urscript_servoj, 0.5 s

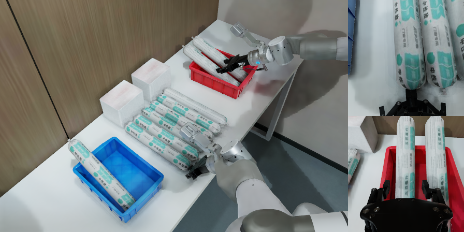R joints 62 33 -74 -52 80 19 -14, 709 -262 105, 79 7 -61, 9 -100 0, 59. L joints -72 33 106 -81 -117 8 43, 547 167 24, 58 -1 -82, -1 -100 0, 0. Camera 243 628 919, 42 -51 -75, -78 -63 -1
servoj([1.0881, 0.5760, -1.2952, -0.9019, 1.3944, 0.3383, -0.2487]) # right
rq_move(42) # right
servoj([-1.2490, 0.5691, 1.8414, -1.4126, -2.0399, 0.1387, 0.7527]) # left
rq_move(255) # left

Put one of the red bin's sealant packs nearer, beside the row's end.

servoj([1.0878, 0.5653, -1.2968, -0.8844, 1.3910, 0.3328, -0.2425]) # right
rq_move(41) # right
servoj([-1.2499, 0.5715, 1.8389, -1.4158, -2.0375, 0.1332, 0.7526]) # left
